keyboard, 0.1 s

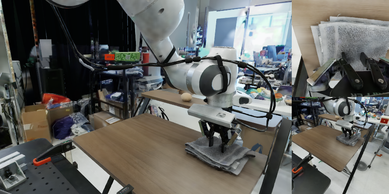R 255 341 566, 8 99 7, -69 0 72, 42. Camera 373, 0 27 96, 100 0 0

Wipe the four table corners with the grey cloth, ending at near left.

> a2 r1 w2
